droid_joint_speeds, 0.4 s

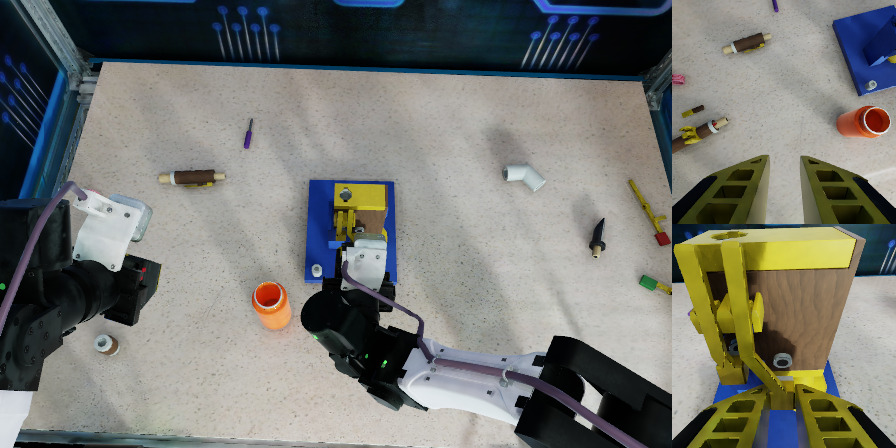R joints 61 110 53 24 57 30, 333 6 101, 95 -1 -31, -1 -100 -2, 14. L joints 1 56 62 -61 9 12, 249 280 228, 56 -14 -82, -26 -97 0, 18. Camera 34 34 826, 43 1 -90, 4 -100 1

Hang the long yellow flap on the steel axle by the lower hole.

[0.01, -0.01, -0.01, 0.01, 0.02, 0.02, 0.68, 0.00, 0.00, 0.00, 0.00, 0.00, 0.00, 0.81]
